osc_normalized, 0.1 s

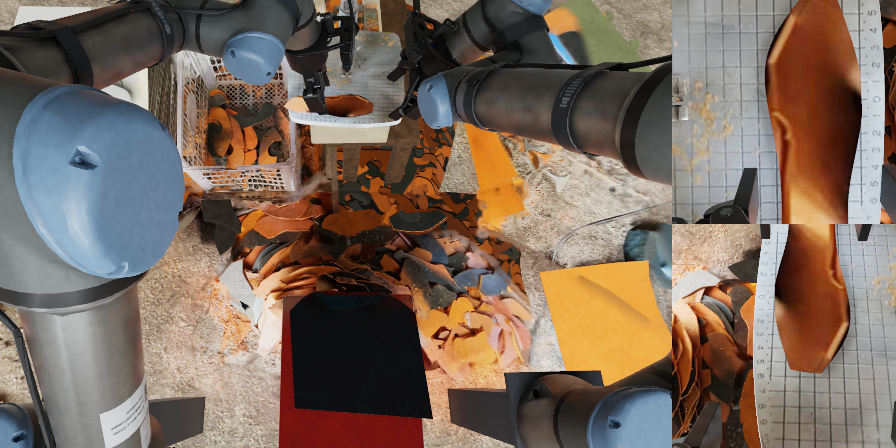R 607 -141 41, 1 56 -83, 100 -3 0, 87. L 621 -5 28, -2 -22 -98, -100 5 1, 64. Camera 74 -9 758, 35 -2 -94, -2 -100 1

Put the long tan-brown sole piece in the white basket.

[-0.003, -0.007, 0.008, 0.000, 0.000, 0.000, -0.99, 0.004, -0.006, 0.001, 0.039, 0.003, 0.000, -0.45]
